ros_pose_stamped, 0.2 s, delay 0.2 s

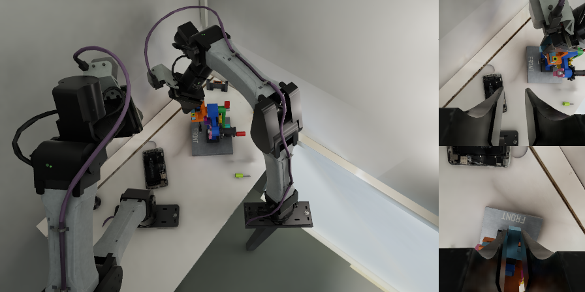R 284 80 188, -17 56 -81, 97 25 -4, 17. L 164 182 325, 85 -9 -51, 0 -99 17, 26. Camera -192 -8 837, 47 -2 -88, -2 -100 1
right_pose: {position: {x: 0.2838, y: 0.0799, z: 0.1877}, orientation: {x: -0.588, y: -0.749, z: -0.174, w: 0.252}}
right_gripper: {position: 0.0165}
left_pose: {position: {x: 0.1642, y: 0.1821, z: 0.3254}, orientation: {x: 0.869, y: 0.043, z: 0.488, w: 0.074}}
left_gripper: {position: 0.0262}

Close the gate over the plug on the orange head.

right_pose: {position: {x: 0.2825, y: 0.0748, z: 0.1914}, orientation: {x: -0.516, y: -0.800, z: -0.164, w: 0.258}}
right_gripper: {position: 0.0000}
left_pose: {position: {x: 0.1641, y: 0.1821, z: 0.3253}, orientation: {x: 0.869, y: 0.043, z: 0.488, w: 0.074}}
left_gripper: {position: 0.0265}
